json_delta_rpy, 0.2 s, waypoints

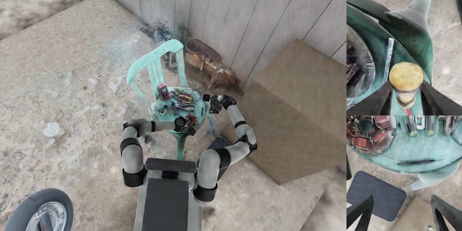R 543 -231 128, 6 34 -94, 99 -15 1, 69. L 415 -27 25, 7 11 -99, -86 50 -1, 33. Camera -173 -9 1319, 47 2 -88, 9 -100 2

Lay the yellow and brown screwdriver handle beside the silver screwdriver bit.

{"right": {"position": {"x": -0.2, "y": 0.1, "z": -0.1}, "grip": 0.78}, "left": {"position": {"x": -0.3, "y": 0.3, "z": -0.3}, "rotation": {"roll": 0.1, "pitch": 0.0, "yaw": 0.0}, "grip": 0.32}}
